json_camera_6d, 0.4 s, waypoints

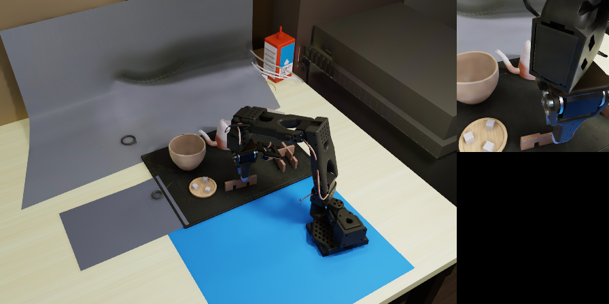R 32 50 1015, 1 74 67, -31 -63 71, 18. Camera 758, 0 -75 -66
{"arm": {"position": [0.032, 0.050, 1.015], "rotation": [-0.950, 0.217, -0.225, -0.313, -0.631, 0.710], "gripper": 0.018}}

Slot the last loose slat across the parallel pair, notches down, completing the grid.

{"arm": {"position": [0.032, 0.062, 1.023], "rotation": [-0.948, 0.222, -0.228, -0.318, -0.628, 0.711], "gripper": 0.019}}
